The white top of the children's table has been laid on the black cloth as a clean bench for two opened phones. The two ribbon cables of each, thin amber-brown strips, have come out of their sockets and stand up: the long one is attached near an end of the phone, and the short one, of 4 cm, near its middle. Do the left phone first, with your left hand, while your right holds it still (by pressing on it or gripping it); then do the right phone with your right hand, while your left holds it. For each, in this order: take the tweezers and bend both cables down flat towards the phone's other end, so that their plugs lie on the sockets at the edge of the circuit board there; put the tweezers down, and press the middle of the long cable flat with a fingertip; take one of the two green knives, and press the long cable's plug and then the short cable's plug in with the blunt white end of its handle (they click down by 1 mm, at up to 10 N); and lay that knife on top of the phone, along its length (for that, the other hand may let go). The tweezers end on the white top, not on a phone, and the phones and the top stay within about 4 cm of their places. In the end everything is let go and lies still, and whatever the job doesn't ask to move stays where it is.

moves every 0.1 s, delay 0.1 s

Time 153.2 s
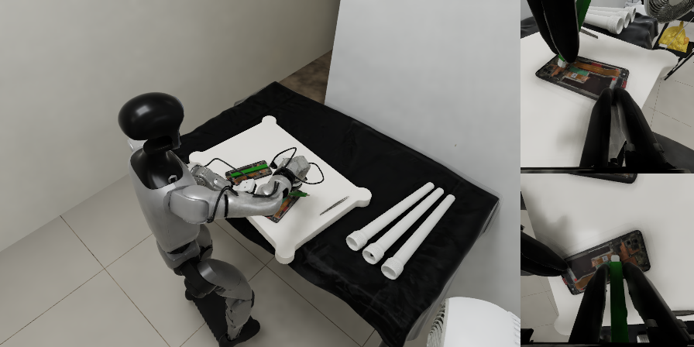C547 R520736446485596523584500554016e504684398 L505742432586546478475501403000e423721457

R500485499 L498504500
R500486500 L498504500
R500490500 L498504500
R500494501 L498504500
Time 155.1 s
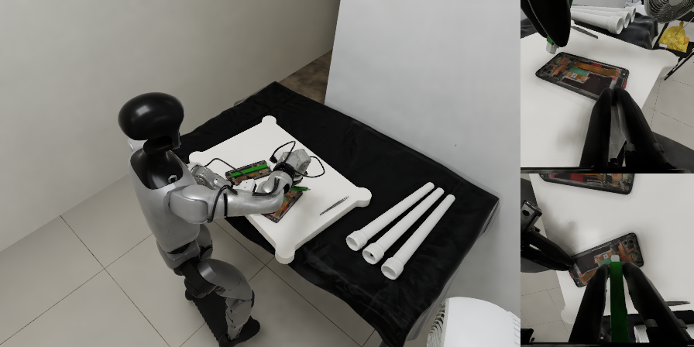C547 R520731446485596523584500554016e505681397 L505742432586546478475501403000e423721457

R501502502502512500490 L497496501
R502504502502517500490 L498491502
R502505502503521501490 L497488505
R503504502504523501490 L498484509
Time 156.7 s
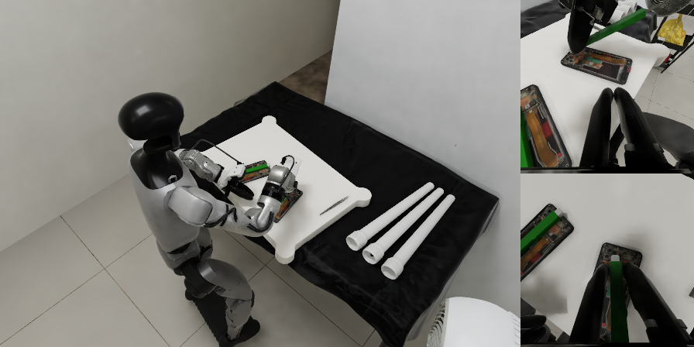C547 R522738452516582555593507463016e496705392 L494736441582552476473498404000e415717465

R509498507517515488490e479526487 L500476515500498493540
R511497507517515485490e478523486 L500476515500498493540
R506496508517512486490 L500476515500498493540
R503497510516510486490 L499476515500498493540
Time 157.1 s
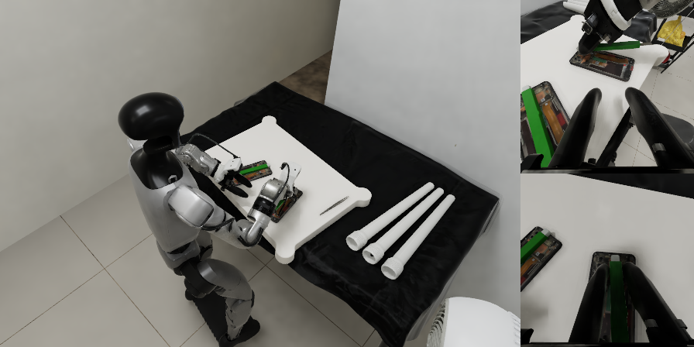C547 R525739453535570563585504448016e490713389 L492733445582552476473498404037e412716466

R503498508512508486490 L499476515500498493526
R502500507509506488490 L499476515500498493512
R500502505505503492490 L500476515500499493500
R498506503502501495490 L499477515500499493500
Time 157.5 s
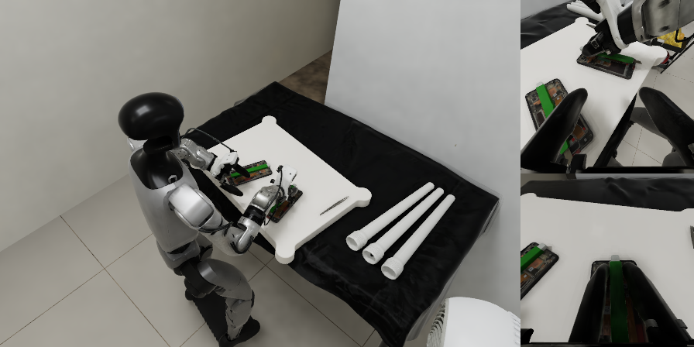C547 R526740455549556567580502440016e483718387 L489730448582552476474498404069e410714468

R497509501 L499477515500498493500
R496510501 L499476515500498493500
R495507501 L500476515501498493500e493488511
R494505502 L500478514501498494500e493487511
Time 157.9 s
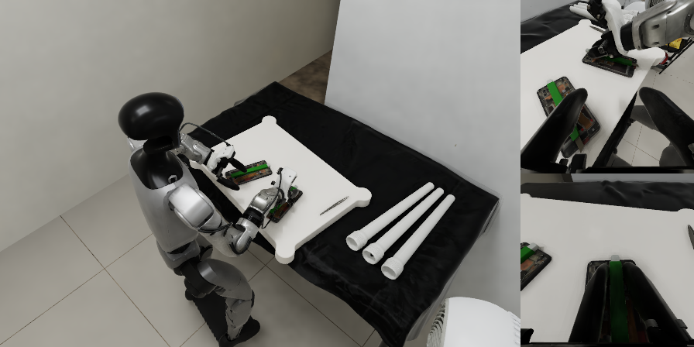C547 R527742455552554567579501438016e482719387 L486727452582552476474497404070e407712470

R494503502500498499516 L502480510501498493500
R494503502499498499516 L506479508500498492500
R494503501499498499514 L507482507501498492500
R494503500 L507484507501498493500
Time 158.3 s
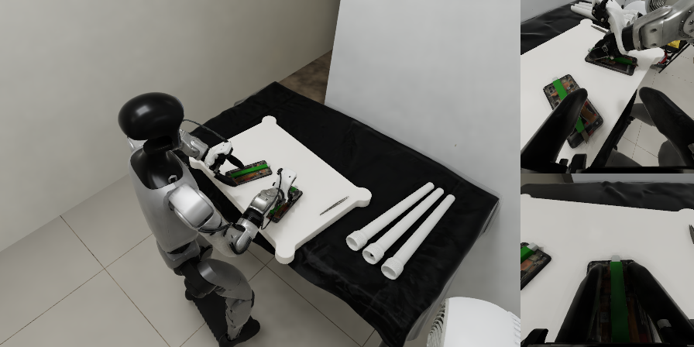C547 R527743455552553567579500439031e482719387 L484725454582552476474496404070e405709472

R495500500 L507485507502498493500
R495497500 L507485506502498493500
R497492500 L507485506501498493500
R498487500 L507485506501498493500
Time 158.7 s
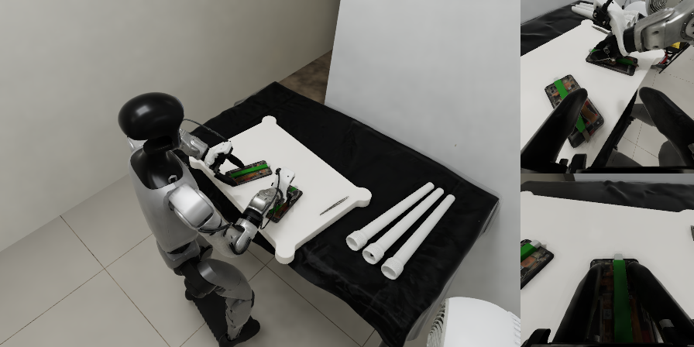C547 R526742455551554567580499440032e482719386 L485725454582552476474497404070e404709473

R500488501 L506488504501499494500e499494505
R501486501502500500538 L504493502501500496500e499494505
R501486501501500500538 L502496500
R501486501501500500525
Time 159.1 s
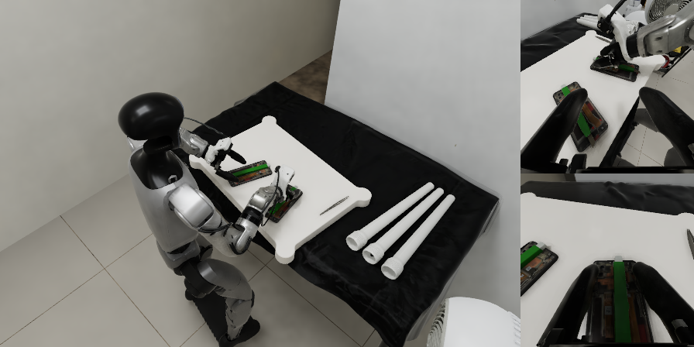C547 R526740455551554567580499440054e482719387 L486721455585547477474500403070e404707474

R500487501501500500506
R500488501
R500487502
R501488502
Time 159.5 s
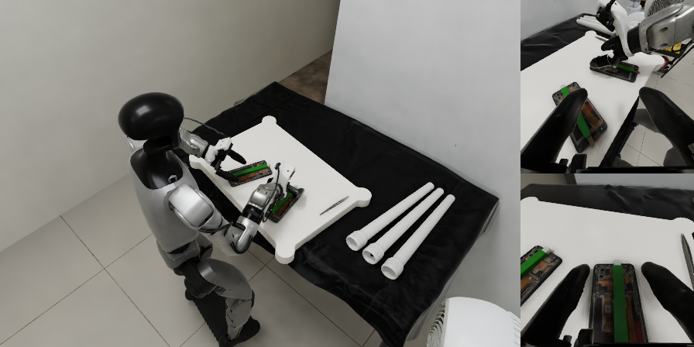C547 R526736455551554567580499440069e483718387 L486721455585547477474499403070e404707474

R500489502
R500490501
R500490501
R500490502 Le499494504
